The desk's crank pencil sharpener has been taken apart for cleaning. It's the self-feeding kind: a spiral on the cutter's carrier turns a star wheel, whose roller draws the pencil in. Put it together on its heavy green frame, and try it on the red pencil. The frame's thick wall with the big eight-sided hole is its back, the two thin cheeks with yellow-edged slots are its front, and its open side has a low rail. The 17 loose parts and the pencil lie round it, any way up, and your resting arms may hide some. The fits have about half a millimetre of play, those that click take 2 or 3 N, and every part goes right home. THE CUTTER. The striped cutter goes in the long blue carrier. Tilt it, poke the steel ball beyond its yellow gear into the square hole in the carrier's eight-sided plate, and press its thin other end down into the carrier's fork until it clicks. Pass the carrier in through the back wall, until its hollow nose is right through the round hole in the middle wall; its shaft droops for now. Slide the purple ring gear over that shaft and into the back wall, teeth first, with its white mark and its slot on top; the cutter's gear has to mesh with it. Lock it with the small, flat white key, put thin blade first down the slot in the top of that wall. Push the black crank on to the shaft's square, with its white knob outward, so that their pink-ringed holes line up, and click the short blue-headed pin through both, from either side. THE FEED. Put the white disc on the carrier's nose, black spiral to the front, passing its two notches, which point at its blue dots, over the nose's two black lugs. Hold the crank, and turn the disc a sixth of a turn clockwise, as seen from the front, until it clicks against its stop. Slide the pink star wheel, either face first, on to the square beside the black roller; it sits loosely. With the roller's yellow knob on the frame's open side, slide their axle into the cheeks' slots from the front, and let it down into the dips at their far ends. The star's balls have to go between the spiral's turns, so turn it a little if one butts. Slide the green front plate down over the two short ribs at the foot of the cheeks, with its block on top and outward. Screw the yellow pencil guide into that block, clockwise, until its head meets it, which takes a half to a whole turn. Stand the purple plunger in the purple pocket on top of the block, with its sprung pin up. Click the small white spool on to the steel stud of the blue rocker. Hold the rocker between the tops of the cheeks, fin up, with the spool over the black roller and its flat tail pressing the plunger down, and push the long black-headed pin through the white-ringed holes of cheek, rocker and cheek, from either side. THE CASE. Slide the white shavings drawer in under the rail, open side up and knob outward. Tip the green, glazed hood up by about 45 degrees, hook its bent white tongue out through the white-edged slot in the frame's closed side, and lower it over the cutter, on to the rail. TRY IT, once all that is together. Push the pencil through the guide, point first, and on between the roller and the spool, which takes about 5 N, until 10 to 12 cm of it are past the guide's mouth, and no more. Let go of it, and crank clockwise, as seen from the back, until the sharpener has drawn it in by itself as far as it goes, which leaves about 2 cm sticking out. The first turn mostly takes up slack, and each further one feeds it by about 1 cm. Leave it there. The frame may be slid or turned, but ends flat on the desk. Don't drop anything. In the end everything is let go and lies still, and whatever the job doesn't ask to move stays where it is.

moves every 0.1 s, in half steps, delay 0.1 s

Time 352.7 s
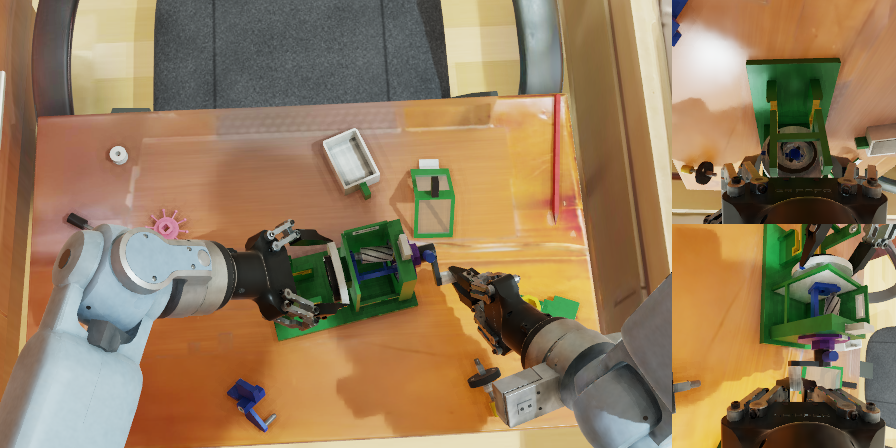C572 R535764322458569560482430569013e590630306 L504758320569570520476496597073e431697219

hold
hold
R498500498500500500516
R498500498500500500516
